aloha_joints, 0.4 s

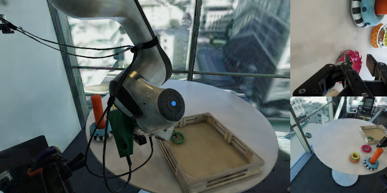R joints -22 24 5 -134 64 130 -59, 475 5 78, 13 70 -70, 14 69 71, 33. Camera 206 -425 495, 55 69 -48, 78 -63 -1
[-0.379, 0.422, 0.086, -2.340, 1.109, 2.270, -1.036, 0.38]

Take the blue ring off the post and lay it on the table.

[-0.356, 0.345, 0.090, -2.421, 0.990, 2.201, -1.084, 0.38]
